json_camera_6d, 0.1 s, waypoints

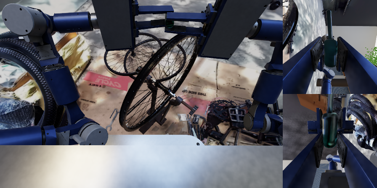R 73 -174 328, -99 -12 8, 0 54 84, 22. L 64 -201 347, 99 -10 6, 0 -54 -84, 25. Base. Camera 918, 0 -54 -84
{"right": {"position": [0.073, -0.174, 0.328], "rotation": [0.142, -0.833, 0.534, 0.000, 0.540, 0.842], "gripper": 0.022}, "left": {"position": [0.064, -0.201, 0.347], "rotation": [-0.120, -0.838, 0.533, -0.004, -0.536, -0.844], "gripper": 0.025}, "base": [0.000, 0.000, 0.000]}

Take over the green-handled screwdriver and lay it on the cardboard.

{"right": {"position": [0.073, -0.174, 0.329], "rotation": [0.143, -0.835, 0.532, -0.002, 0.537, 0.843], "gripper": 0.000}, "left": {"position": [0.065, -0.201, 0.347], "rotation": [-0.124, -0.838, 0.532, -0.008, -0.535, -0.845], "gripper": 0.000}, "base": [0.000, 0.000, 0.000]}
